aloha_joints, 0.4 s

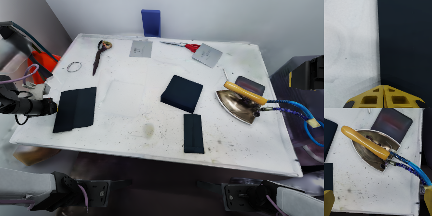R joints -13 77 97 -84 -5 -10, 273 -355 299, 44 -1 -90, -2 -100 1, 94. L joints 37 100 57 -25 10 24, 316 510 34, 40 8 -91, 18 -98 0, 0. Camera 63 12 552, 46 2 -89, 2 -100 -1
[0.643, 1.747, 1.000, -0.444, 0.179, 0.427, 0.00, -0.223, 1.351, 1.694, -1.462, -0.085, -0.179, 1.00]

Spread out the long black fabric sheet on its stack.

[0.644, 1.754, 0.995, -0.444, 0.181, 0.427, 0.00, -0.223, 1.351, 1.694, -1.462, -0.085, -0.179, 1.00]
